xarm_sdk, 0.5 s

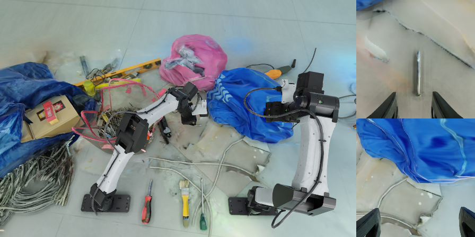R 270 -349 310, 47 1 -88, 0 -100 -2, 76. L 393 -65 47, 4 -40 -91, -99 -10 0, 32. Camera -151 0 956, 52 1 -85, 2 -100 0
right.set_servo_cartesian([270.5, -348.8, 310.2, -179.0, -27.8, -0.5])
right.set_gripper_position(660)
left.set_servo_cartesian([392.8, -65.0, 46.8, 179.7, -24.0, -83.9])
left.set_gripper_position(278)

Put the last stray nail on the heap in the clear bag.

right.set_gripper_position(665)
left.set_servo_cartesian([391.0, -85.4, 13.4, 179.5, -23.2, -84.5])
left.set_gripper_position(285)
